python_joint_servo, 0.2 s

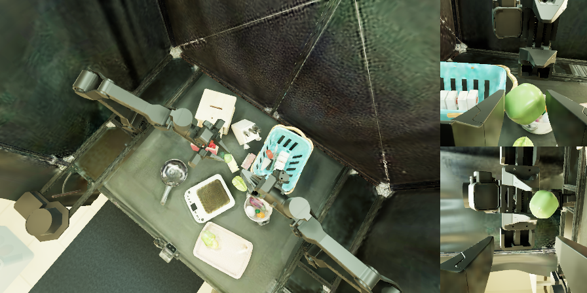R joints 0 69 35 33 -10 92, 58 -65 268, 5 100 -1, -4 -1 -100, 47. L joints -4 79 49 19 11 -2, 76 24 252, 5 -98 -19, -100 -6 7, 29. Camera -68 -57 971, 22 15 -96, 58 -82 0
right.servo_j([0.003, 1.209, 0.614, 0.583, -0.167, 1.608])
right.gripper.move(0.047)
left.servo_j([-0.062, 1.377, 0.852, 0.329, 0.192, -0.030])
left.gripper.move(0.029)

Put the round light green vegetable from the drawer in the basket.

left.servo_j([-0.076, 1.472, 0.835, 0.620, 0.278, -0.027])
left.gripper.move(0.024)
